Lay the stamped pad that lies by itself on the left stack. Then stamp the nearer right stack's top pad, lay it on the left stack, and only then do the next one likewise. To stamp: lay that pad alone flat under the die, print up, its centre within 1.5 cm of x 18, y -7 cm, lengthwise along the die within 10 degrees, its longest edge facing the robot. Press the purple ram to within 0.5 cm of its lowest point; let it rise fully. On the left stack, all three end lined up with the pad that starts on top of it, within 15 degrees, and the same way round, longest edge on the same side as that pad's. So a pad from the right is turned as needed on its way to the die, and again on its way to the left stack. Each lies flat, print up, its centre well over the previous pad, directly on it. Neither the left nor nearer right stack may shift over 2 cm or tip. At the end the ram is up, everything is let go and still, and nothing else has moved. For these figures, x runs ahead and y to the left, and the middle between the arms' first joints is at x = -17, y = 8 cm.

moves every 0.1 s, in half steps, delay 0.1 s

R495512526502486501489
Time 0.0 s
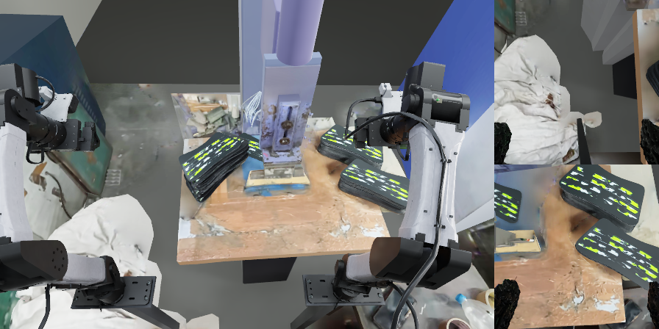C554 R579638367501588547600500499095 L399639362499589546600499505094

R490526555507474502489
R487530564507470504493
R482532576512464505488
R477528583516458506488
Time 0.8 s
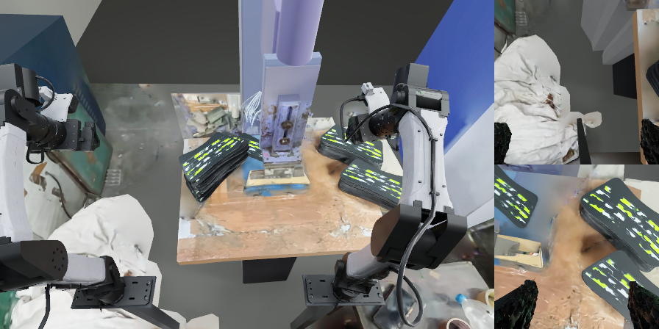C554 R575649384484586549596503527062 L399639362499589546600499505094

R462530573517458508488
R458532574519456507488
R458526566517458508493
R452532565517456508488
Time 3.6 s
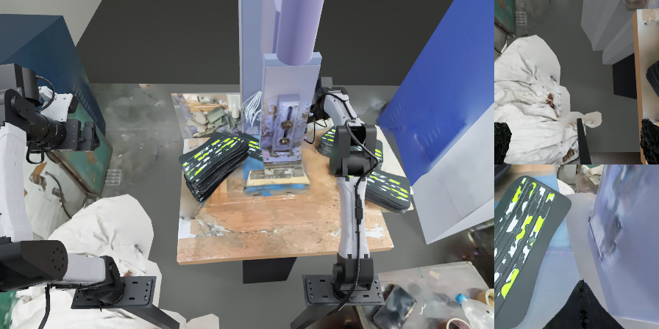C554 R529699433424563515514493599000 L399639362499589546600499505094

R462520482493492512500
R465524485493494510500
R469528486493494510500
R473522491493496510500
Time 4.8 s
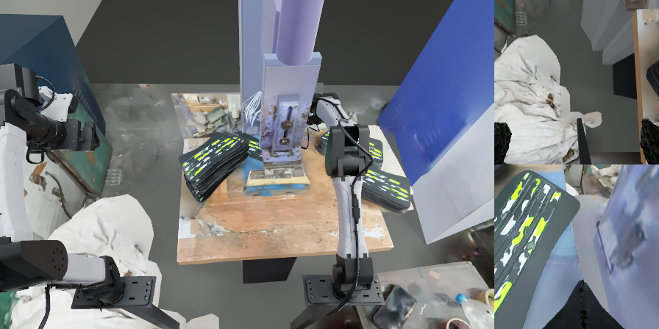C554 R525703433423562514511491599000 L399639362499589546600499505094

R483518484486498510500
R483518484486498510500
R483518484486498510500
R483518484486498510500
R483516484488498510500
R483516484488498510500
R483514484488498510500
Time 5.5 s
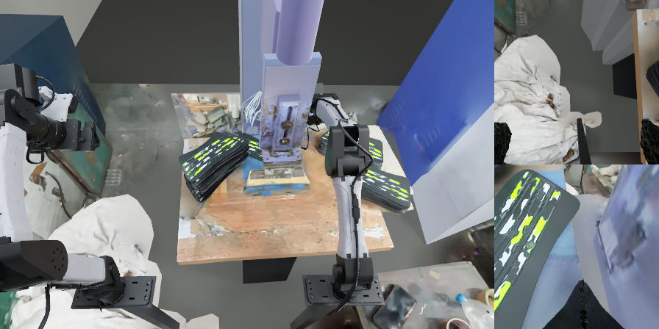C554 R525704433423562514511491599000 L399639362499589546600499505094

R483514484488498510500
R483514484488498510500
R483514484488498510500
R483512484488498510500
R483512484488498510500
R486512485488500508500
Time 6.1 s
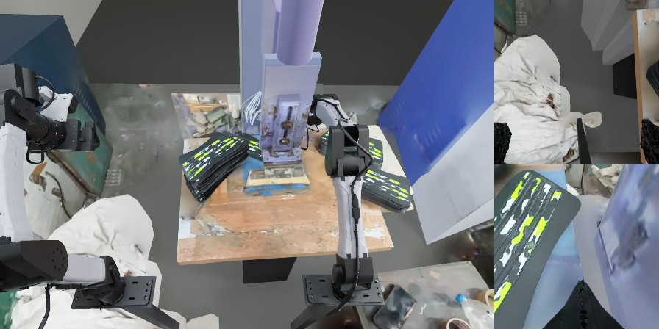C554 R524704432422562514511491599000 L399639362499589546600499505094

R486514487488500508500
R489514489490500507500
R489512489491498507500
R489512489491498507500
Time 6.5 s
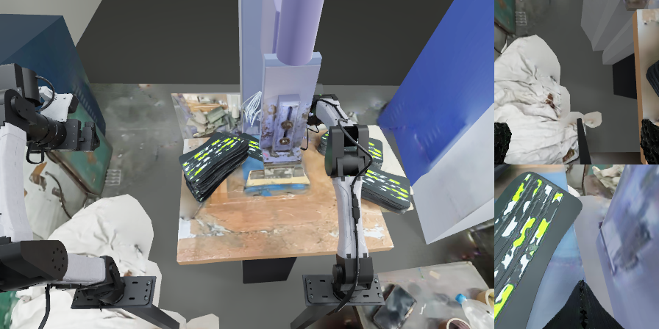C554 R524704432422561513511492599000 L399639362499589546600499505094

R489512489491498507500
R489512489491498507500
R489512489491498507500
R489512489491498507500
R491510490491498505500
R493506491493500504500
R497498497
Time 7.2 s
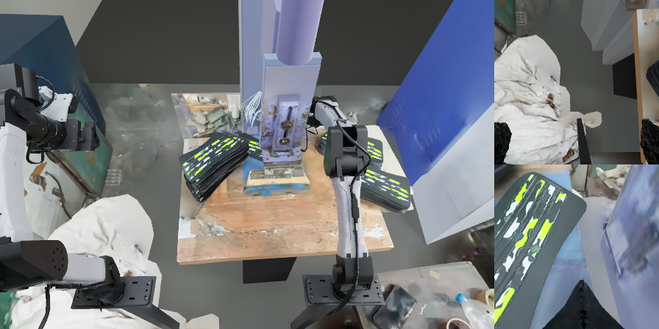C554 R523707431421560511510495599000 L399639362499589546600499505094

R498492499
R499492498
R494494500
R490498501499500502500
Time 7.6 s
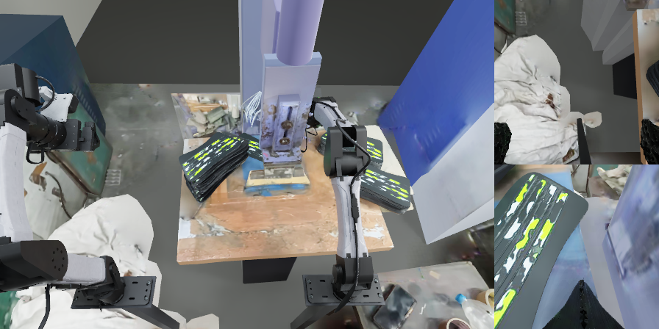C554 R523707431420560511511496599000 L399639362499589546600499505094

R488498501
R486502502499500504500
R485502506502500506500
R488502508
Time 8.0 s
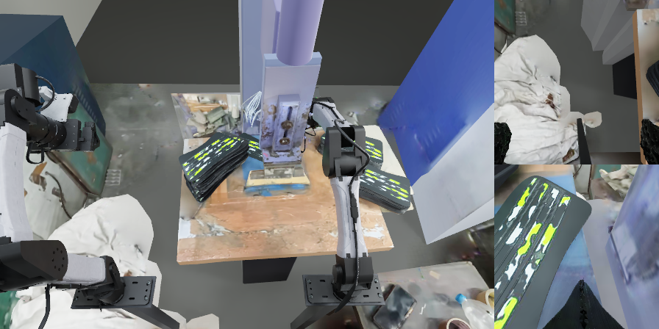C554 R521707431420559510510497599000 L399639362499589546600499505094

R487504506502502506500
R487508504
R488506503501500504500
R491500507
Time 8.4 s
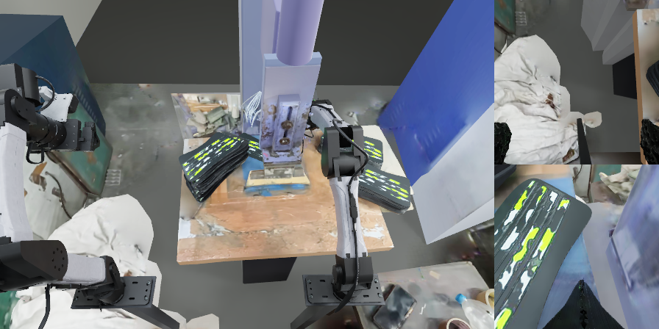C554 R518708431418557510510498599000 L399639362499589546600499505094

R496502507
R500506506
R500506506
R500504506
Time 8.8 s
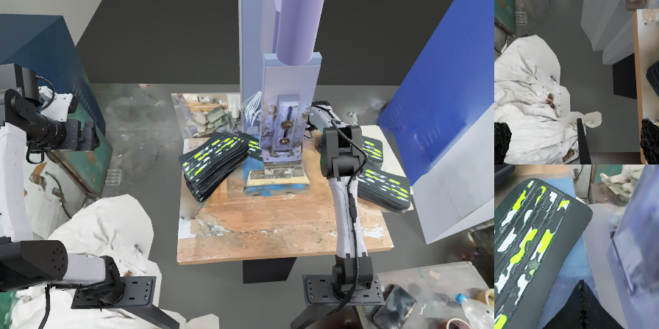C554 R518709431418556510510497599000 L399639362499589546600499505094

R502506506
R501508504
R501512502
R501514502
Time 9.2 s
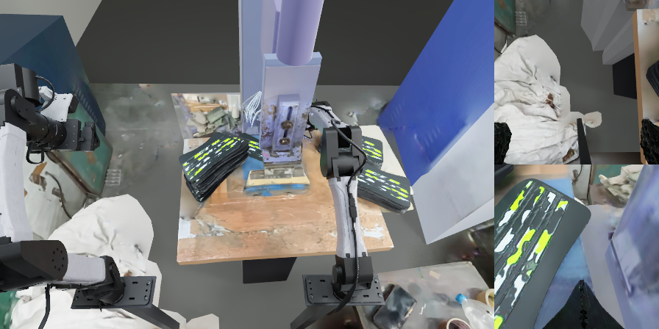C554 R518709432417556510510496599000 L399639362499589546600499505094

R502518501
R502520501
R504524501
R504526499
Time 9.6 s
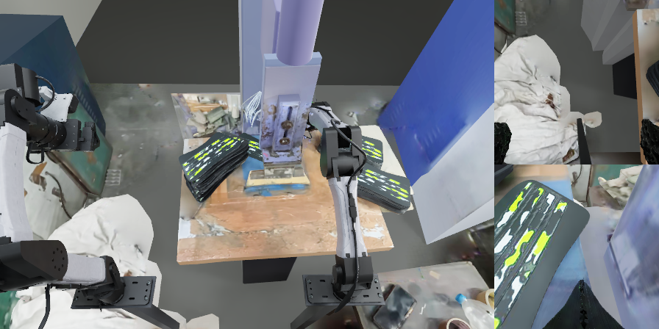C554 R517709432417555511510495599000 L399639362499589546600499505094

R500500500500500500500
hold
hold
hold
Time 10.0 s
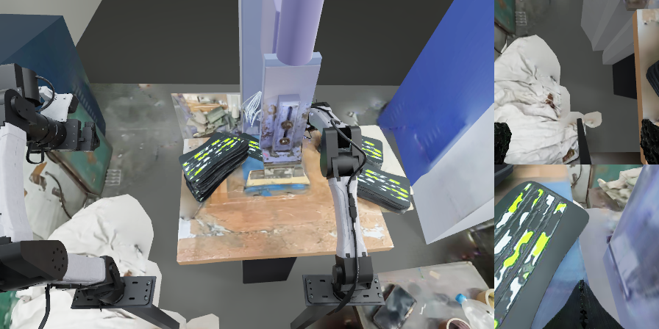C554 R517709432416554511509495599000 L399639362499589546600499505094

R501506498
R500510494499502496500
R501512489498502494500
R502514485495504491500
R509516481494504485514
R514516475493504481509
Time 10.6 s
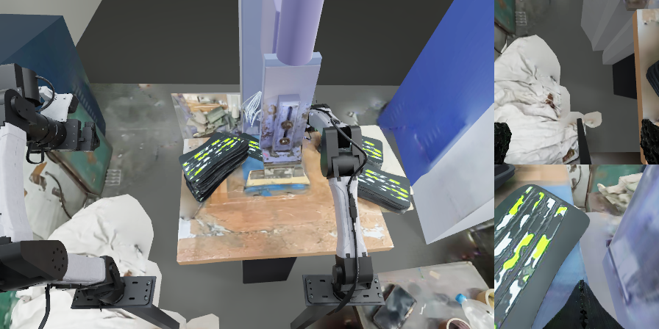C554 R517709432415551512509493599003 L399639362499589546600499505094

R527516470492502479517
R537516463492500477510
R543516461492498477523
R550516455491496475517
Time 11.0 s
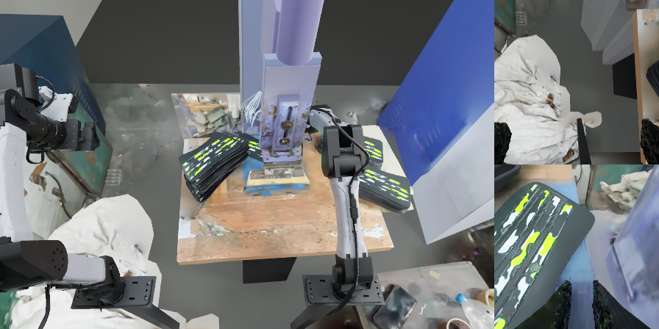C554 R517709430416553511508492599023 L399639362499589546600499505094

R549518451489496476526
R550518449489496476518
R550516447491494475527
R545516446491494475519
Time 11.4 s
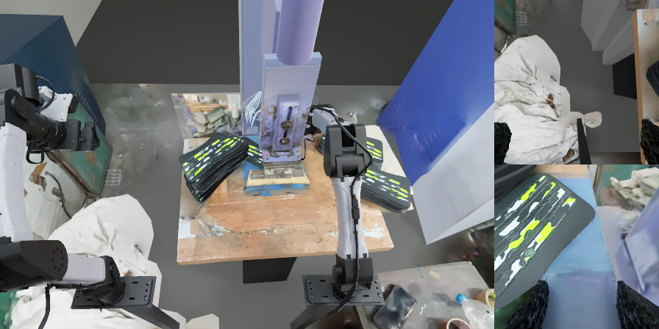C554 R520709425417555508505493600060 L399639362499589546600499505094

R537516446494488477528
R528516444494482479519
R520516438492480479516
R518516437492478479507
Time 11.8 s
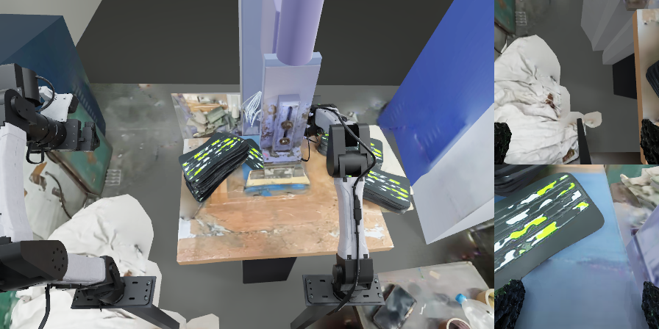C554 R522708421418557504500492600090 L399639362499589546600499505094

R512516439493480481500
R510518437492480479500
R508518440493482481500
R506518440492482479500
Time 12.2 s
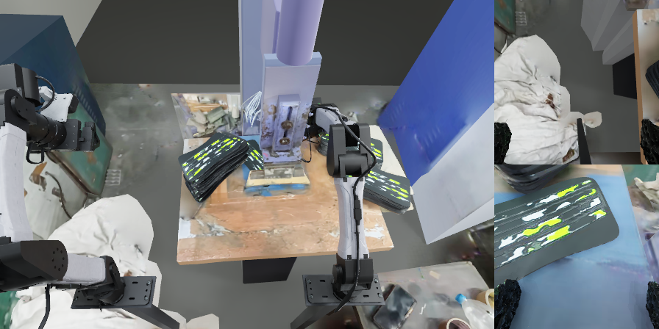C554 R522708418418557500494491599093 L399639362499589546600499505094

R504518441490484480500
R502520439488484480500
R499520436488484480500
R500520440486486481500
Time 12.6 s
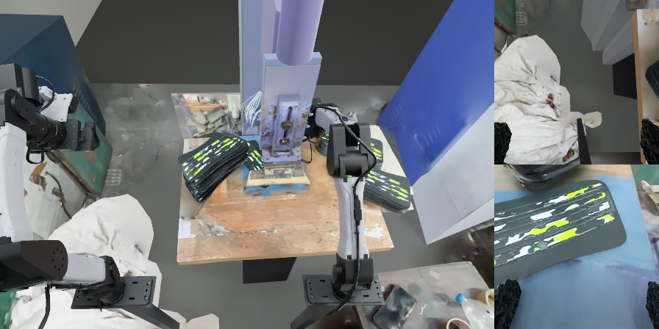C554 R522708416418557498490489599093 L399639362499589546600499505094

R501520444486486481500
R503522449487488483500
R503520451487490483500
R502520454489490482500
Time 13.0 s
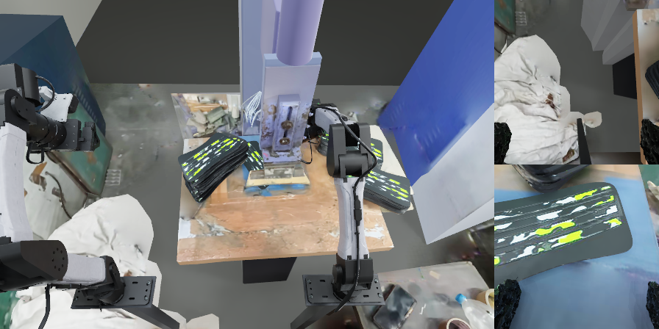C554 R522708415419558497488490599093 L399639362499589546600499505094

R502520456489490482500
R502520456489490482500
R503520458489490482500
R503520458489490482500
R501516460489490482500
R502512462489490482500
R499512461489488482500
R499510461489484484500
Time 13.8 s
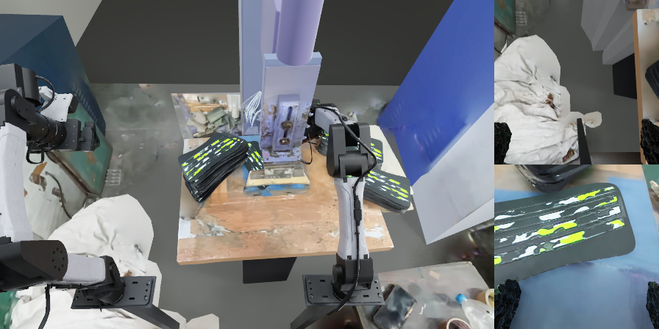C554 R522708414419559495487490599093 L399639362499589546600499505094

R497510459489482484500
R495512460490482486500
R495512460490482488500
R494512456489482491500
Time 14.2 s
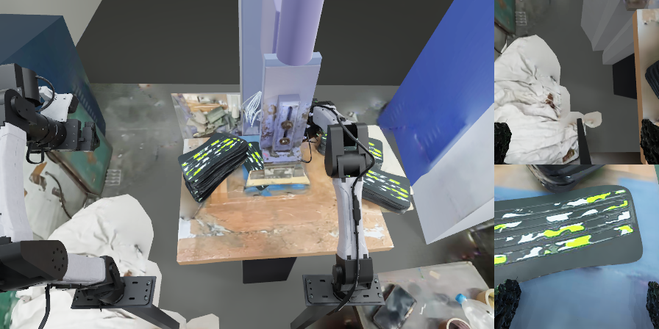C554 R521708412421561491482491598093 L399639362499589546600499505094

R495512460491484490500
R499514465491488490500
R503512472493490491500
R506512478493492491500
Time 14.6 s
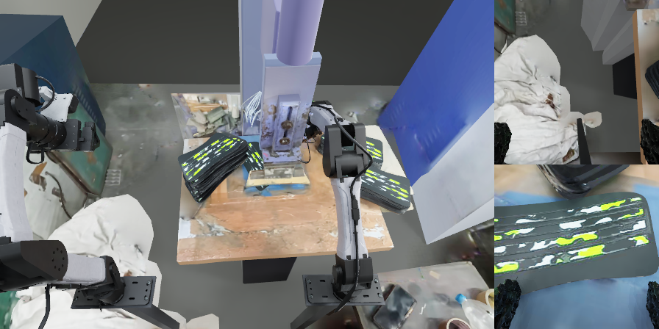C554 R519708409422561487478492597093 L399639362499589546600499505094

R507512479493494491500
R507512479493494491500
R507512479493494491500
R507512479493494491500
R507512479493494491500
R507512479493494491500
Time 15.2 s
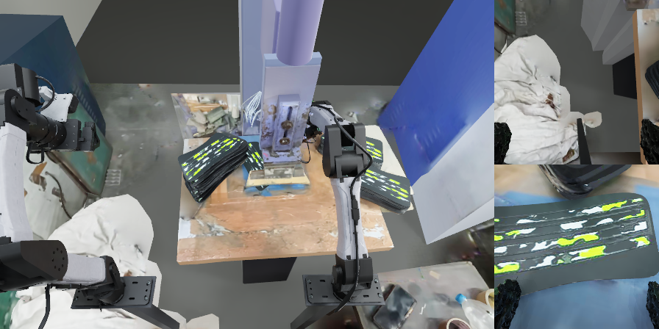C554 R519708409422561487477492597093 L399639362499589546600499505094

R507512481493494491500
R506510486493496491500
R506510490496498493500
R507508494498498494500
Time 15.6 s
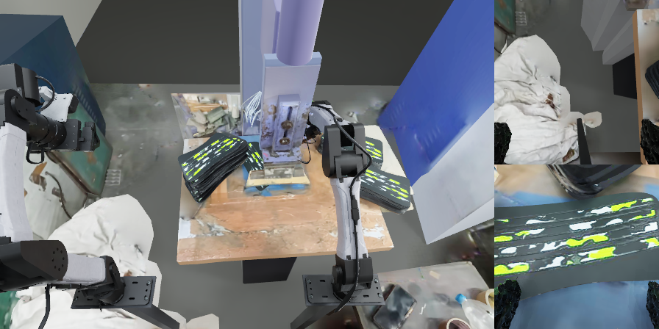C554 R519708407423562484475495597093 L399639362499589546600499505094

R505508496
R505508496
R505508496
R505508496
R505508496
R505508496
R505508496
R505508496
R505508496
R505508496
R505508496
R505506496
R506496500498500499500
R507486504498502501500
R507484517498506501500
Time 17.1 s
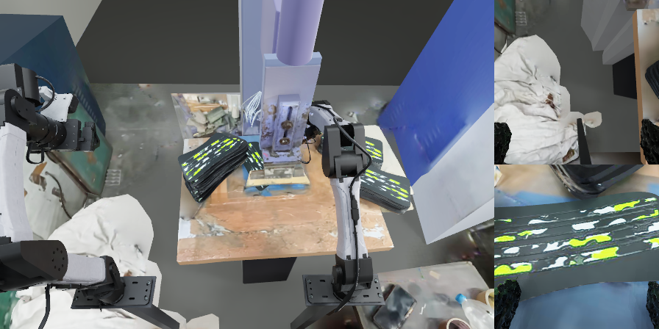C554 R520709407424563483475496597093 L399639362499589546600499505094

R508482529501508502500
R507480548503512503500
R507478562505514505500
R505478557506514507500
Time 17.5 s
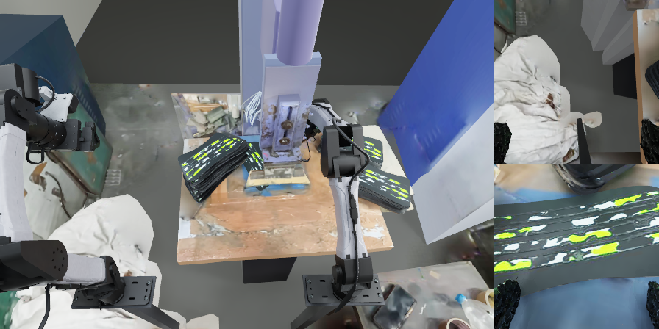C554 R520709408425564481475499597093 L399639362499589546600499505094

R502480553504512507500
R503482549504512507500
R504482551504510507500
R504486545504510507500
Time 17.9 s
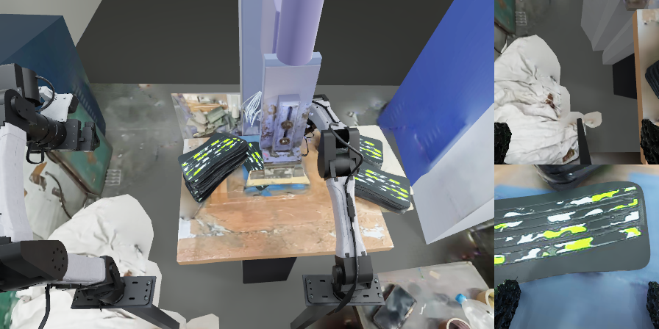C554 R519709414426565483476498597093 L399639362499589546600499505094

R502488539502510508500
R503490532502510508500
R504494530504510507500
R504496528504508507500
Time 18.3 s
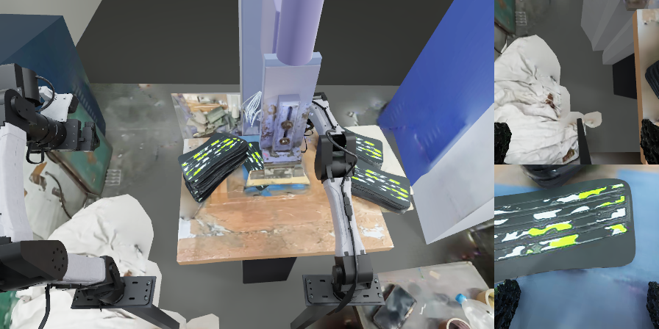C554 R519709416426565483477499597093 L399639362499589546600499505094

R504500528507508509500
R504502528507508509500
R503502526507508509500
R503502526508508508500
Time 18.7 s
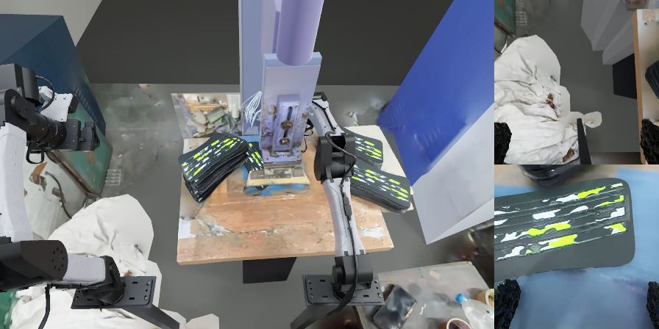C554 R519710416425564483477500597093 L399639362499589546600499505094

R503502526508508508500
R504502528508506506500
R508502529511506501500
R508500529511506501500
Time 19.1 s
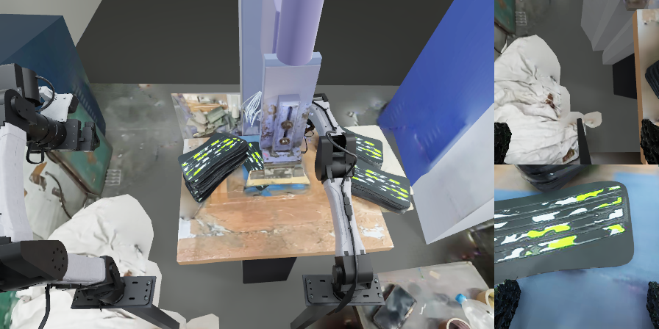C554 R519710416423562483479500598093 L399639362499589546600499505094

R507502527511506501500
R507502527511506501500
R513502525511506501500
R517502524513508501500
R520500521513508501500
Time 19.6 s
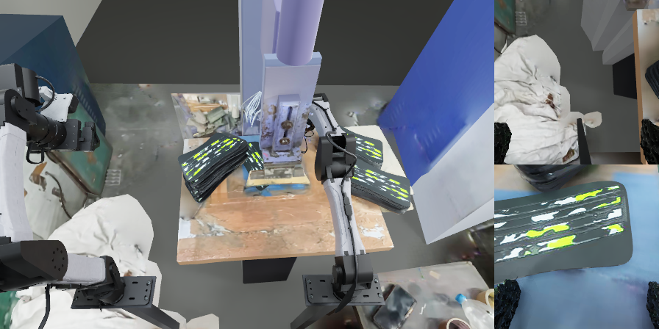C554 R519710416422560483479501598093 L399639362499589546600499505094

R522500519514508498500
R522500519514506498500
R519498517516506498500
R516500514515504496500
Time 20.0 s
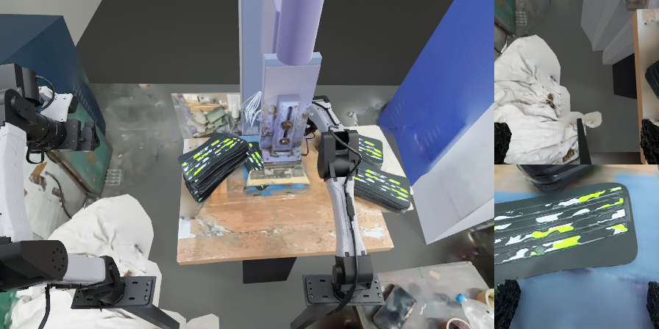C554 R520709415421559484480500598093 L399639362499589546600499505094

R514500513515504496500
R511500509515502496500
R508500506513502496500
R509502504512502497500
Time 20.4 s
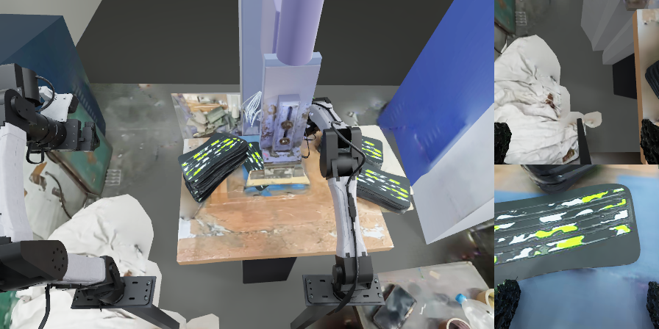C554 R520709414421560486481498598093 L399639362499589546600499505094

R506502500511500495500
R505502496509500495500
R504502493509498495500
R502504491509498495500
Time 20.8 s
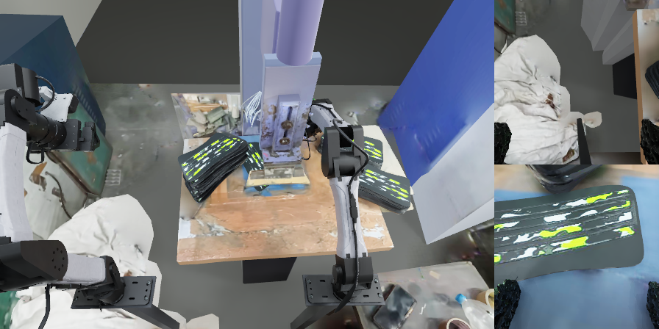C554 R520709412421560487481496598093 L399639362499589546600499505094

R501502489507496496500
R499502490510496497500
R498502486510494497500
R497504482510494497500
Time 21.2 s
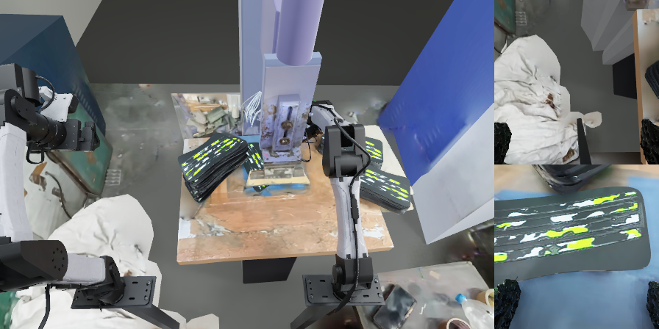C554 R521709410421560486480497598093 L399639362499589546600499505094

R496502487510494497500
R496502487512492497500
R495502489512492497500
R495502491512494497500
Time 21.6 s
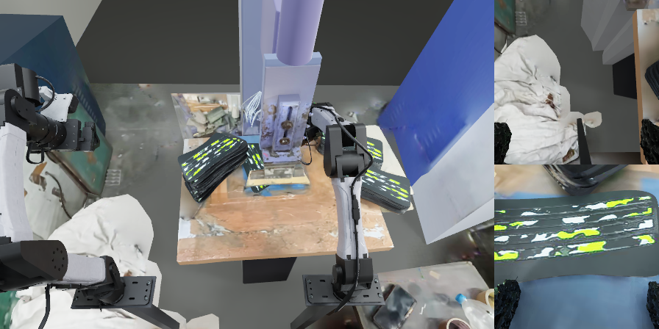C554 R521709407421560485479498598093 L399639362499589546600499505094

R495502497512494497500
R496502501512494497500
R495500504512496497500
R495500504512496497500
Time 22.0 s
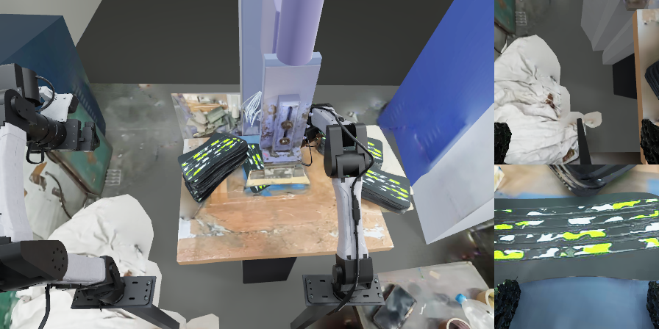C554 R521709406421559484479498598093 L399639362499589546600499505094

R495502504512496497500
R495500504512496497500
R495500504512496497500
R495502504512496497500
R500492506512496497500
R505482509512496497500
R502478516508500498496
R500472521502504501500
R488470539493512506488
R473466551485522514490
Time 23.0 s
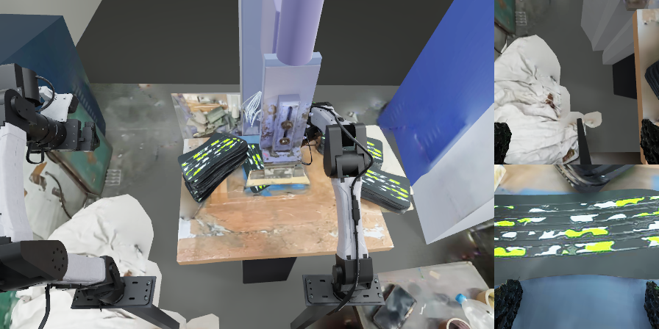C554 R521709406423562483477498597088 L399639362499589546600499505094

R464466549480526518488
R458464545479528522492
R457466541482524524492
R458468543487522522500
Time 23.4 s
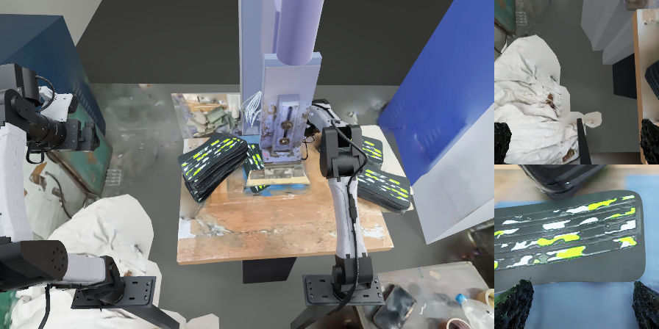C554 R518709411421560484485506599073 L399639362499589546600499505094

R467472538495518520500
R469474538497516519495
R471476537499514519500
R470476535500514521500
